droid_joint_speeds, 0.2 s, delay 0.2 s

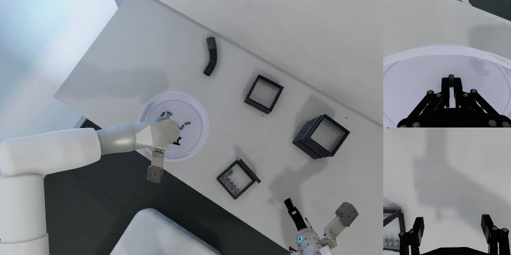R joints 52 54 -54 -105 143 27 -73, 469 -225 98, 36 12 -93, -30 -92 -24, 72. L joints -100 37 127 -82 7 -24 -57, 451 216 10, 1 1 -100, -33 94 0, 6. Camera 397 95 1158, 11 7 -99, 53 -85 0

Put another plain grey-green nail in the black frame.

[0.00, 0.00, 0.00, 0.00, 0.00, 0.00, 0.00, 0.00, -0.11, 0.03, -0.03, -0.08, -0.09, -0.03, -0.11, 0.95]
